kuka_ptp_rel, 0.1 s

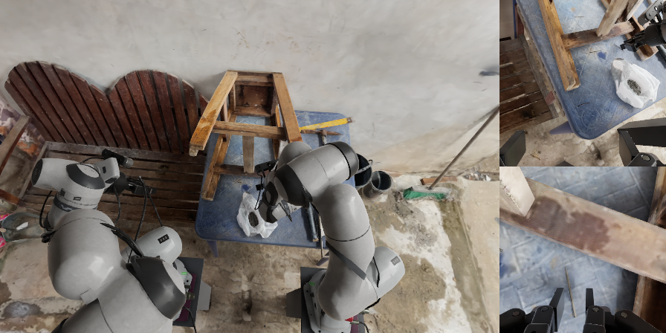R joints 35 44 -5 -139 -1 201 10, 455 -62 33, 30 11 -95, 37 -93 1, 24. L joints 41 -43 1 -169 -35 113 81, 274 380 360, 28 -49 -83, -42 -83 35, 88. Camera -90 3 1292, 45 2 -89, 8 -100 2

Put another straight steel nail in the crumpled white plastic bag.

R: PTP_REL {A1 -0.05, A2 0.40, A3 0.03, A4 0.29, A5 0.00, A6 0.10, A7 0.00}
R: GRIP(24.1)
